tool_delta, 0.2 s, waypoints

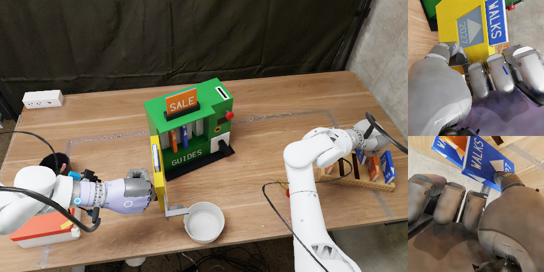R 486 740 594, 27 93 26, -96 27 3, 9, tips -57 -151 226, -55 -168 227, -30 -142 132, -9 -145 129, 10 -152 121. L -160 713 423, 12 48 87, 99 0 -13, 0, tips -46 170 207, -49 176 211, -24 157 120, -4 160 116, 15 165 107. Camera 876, 0 77 64, 100 0 0

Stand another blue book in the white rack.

R489512493508498486491i500500500r500500500 L494497499500499500500t500499501i500500500r500500500l500500500
